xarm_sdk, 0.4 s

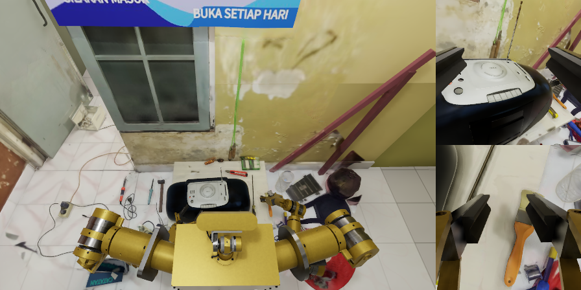R 432 -316 259, 49 10 -87, 30 -95 6, 43. L 268 143 497, 86 -50 -13, -45 -85 28, 87. Camera -183 32 1787, 56 -1 -83, -1 -100 1
right.set_servo_cartesian([431.7, -316.4, 259.4, 176.2, -29.5, 19.1])
right.set_gripper_position(403)
left.set_servo_cartesian([268.4, 143.2, 497.3, 115.7, -72.2, 35.1])
left.set_gripper_position(811)

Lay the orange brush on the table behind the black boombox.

right.set_servo_cartesian([381.0, -357.0, 270.1, 179.6, -27.4, 2.0])
right.set_gripper_position(393)
left.set_servo_cartesian([268.5, 143.2, 497.3, 115.3, -72.3, 35.5])
left.set_gripper_position(826)
